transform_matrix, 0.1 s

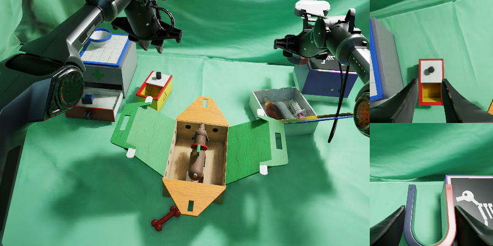R 661 -230 125, 74 2 -67, 1 -100 -1, 59. L 554 145 169, 47 -11 -88, -22 -98 0, 30. Camera -130 16 575, 72 5 -69, 10 -99 4
right matrix: 0.671 0.013 0.742 0.661 0.002 -1.000 0.016 -0.230 0.742 -0.009 -0.671 0.125; gripper: 0.059
left matrix: 0.853 -0.222 0.472 0.554 -0.194 -0.975 -0.108 0.145 0.484 0.000 -0.875 0.169; gripper: 0.030

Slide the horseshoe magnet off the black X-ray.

right matrix: 0.676 0.013 0.737 0.662 0.003 -1.000 0.014 -0.242 0.737 -0.007 -0.676 0.120; gripper: 0.018
left matrix: 0.853 -0.222 0.472 0.555 -0.194 -0.975 -0.108 0.145 0.485 0.000 -0.875 0.170
